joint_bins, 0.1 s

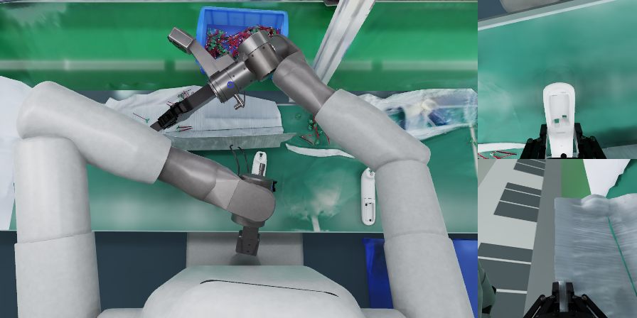R joints 68 6 -80 -52 97 66 52, 349 186 234, -55 82 -12, 23 2 -97, 9. L joints -95 8 118 -117 20 15 -66, 274 -28 43, 28 -5 -96, 16 99 0, 34. Camera 152 13 854, 21 1 -98, 1 -100 -1

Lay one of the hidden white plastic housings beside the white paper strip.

128 128 128 128 128 128 128 0 125 127 125 128 127 122 129 0
